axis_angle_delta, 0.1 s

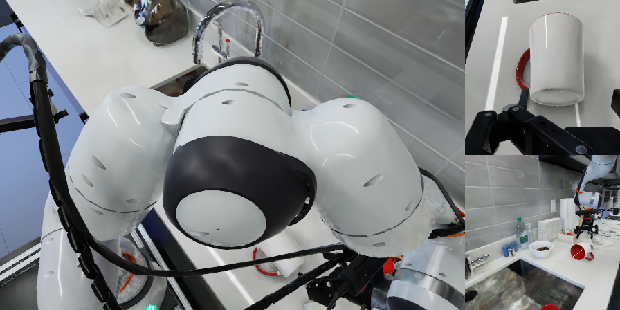R 358 -217 79, -16 76 -63, 98 4 -20, 86. Camera 90 -270 805, 34 47 -82, 81 -59 0

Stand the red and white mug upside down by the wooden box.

position: -1.5 2.5 -2.5; rotation: -0.50 -0.25 -0.83 1.7; gripper: 8.6
